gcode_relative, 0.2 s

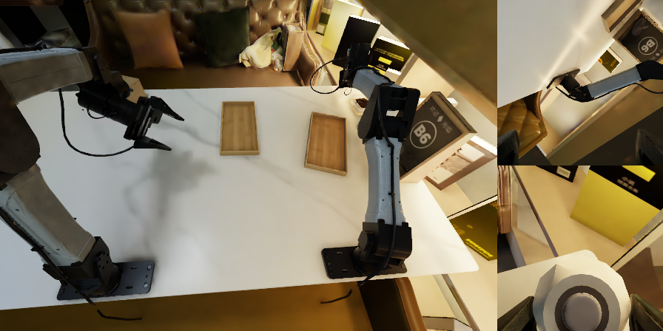R 683 -517 79, 68 -55 -49, -43 -83 35, 61. L 291 155 189, -20 -86 -46, 58 -49 66, 79. Camera -77 -2 559, 57 -6 -82, -7 -100 2

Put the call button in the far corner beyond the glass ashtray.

T1 G91 G1 X0.0 Y0.0 Z-0.7 A0.0 B0.0 C0.0 S47.6
